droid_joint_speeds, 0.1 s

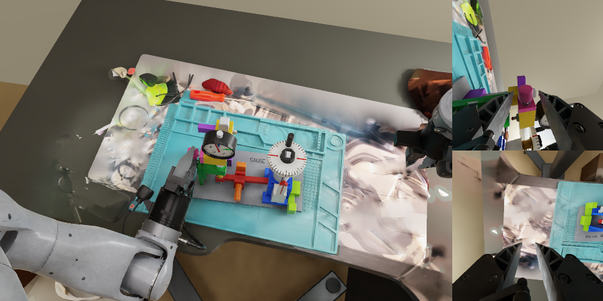R joints 34 -46 -55 -90 -15 -52 41, 442 -275 169, 2 -1 -100, 0 100 -1, 22. L joints 32 -40 40 -103 163 -42 -88, 412 154 139, 96 -22 19, -20 -1 98, 43. Camera 83 40 790, 47 7 -88, 16 -99 0

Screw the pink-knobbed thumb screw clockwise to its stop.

[0.00, 0.00, 0.00, 0.00, 0.00, 0.00, 0.00, 0.73, -0.57, 0.40, 0.31, -0.75, 0.01, -0.07, 0.81, 0.47]
